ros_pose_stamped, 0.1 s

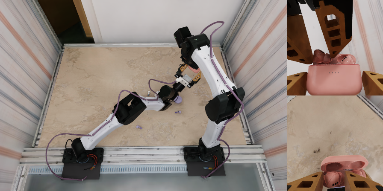R 393 -253 257, 40 -40 -83, -69 -72 1, 22. L 380 -257 219, 57 -62 54, -64 -74 -18, 60. Camera -174 0 939, 49 0 -87, -1 -100 0
right_pose: {position: {x: 0.3926, y: -0.2534, z: 0.2569}, orientation: {x: 0.888, y: -0.354, z: 0.271, w: 0.115}}
right_gripper: {position: 0.0223}
left_pose: {position: {x: 0.3800, y: -0.2567, z: 0.2190}, orientation: {x: 0.416, y: -0.240, z: 0.836, w: 0.266}}
left_gripper: {position: 0.0602}

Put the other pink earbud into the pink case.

right_pose: {position: {x: 0.3928, y: -0.2544, z: 0.2592}, orientation: {x: 0.886, y: -0.355, z: 0.274, w: 0.115}}
right_gripper: {position: 0.0184}
left_pose: {position: {x: 0.3796, y: -0.2571, z: 0.2189}, orientation: {x: 0.414, y: -0.238, z: 0.837, w: 0.267}}
left_gripper: {position: 0.0192}
